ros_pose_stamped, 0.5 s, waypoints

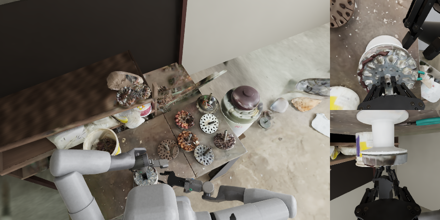R 237 -15 157, 33 91 -23, -94 34 0, 32. L 269 74 134, -1 0 -100, -99 -17 1, 14. Camera 19 -29 1276, 50 -3 -87, -9 -100 -1
right_pose: {position: {x: 0.2372, y: -0.0148, z: 0.1574}, orientation: {x: -0.451, y: 0.643, z: 0.356, w: 0.506}}
right_gripper: {position: 0.0315}
left_pose: {position: {x: 0.2687, y: 0.0743, z: 0.1340}, orientation: {x: 0.765, y: -0.644, z: -0.005, w: 0.004}}
left_gripper: {position: 0.0142}

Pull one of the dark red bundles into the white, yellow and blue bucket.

right_pose: {position: {x: 0.2372, y: -0.0148, z: 0.1574}, orientation: {x: -0.451, y: 0.643, z: 0.355, w: 0.506}}
right_gripper: {position: 0.0246}
left_pose: {position: {x: 0.2681, y: 0.0734, z: 0.1341}, orientation: {x: 0.765, y: -0.643, z: -0.002, w: 0.003}}
left_gripper: {position: 0.0292}
